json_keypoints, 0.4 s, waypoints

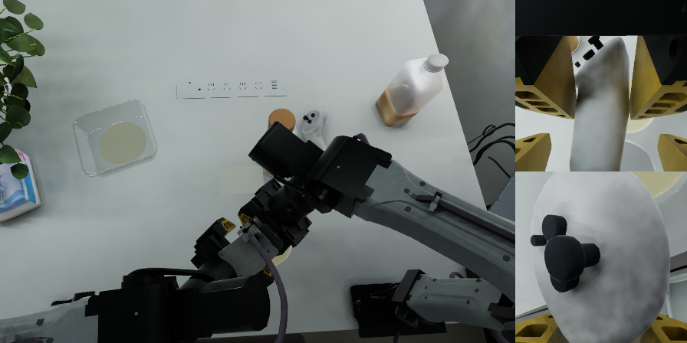R 133 -15 163, -26 46 -85, -76 -64 -11, 41. L 108 8 176, 52 -43 -74, -74 -65 -15, 71. Camera 47 5 719, 34 -4 -94, -5 -100 3
{"right": {"points": [163.7, -70.4, 265.4, 156.3, 4.2, 166.8, 109.5, -34.7, 160.0]}, "left": {"points": [45.4, 59.3, 264.4, 74.6, -21.6, 169.2, 141.9, 37.8, 182.6]}}

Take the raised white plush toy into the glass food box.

{"right": {"points": [164.5, -70.8, 265.0, 140.6, -9.0, 164.5, 125.3, -21.7, 162.3]}, "left": {"points": [52.2, 59.5, 260.2, 77.5, -20.3, 163.2, 146.0, 36.2, 176.2]}}
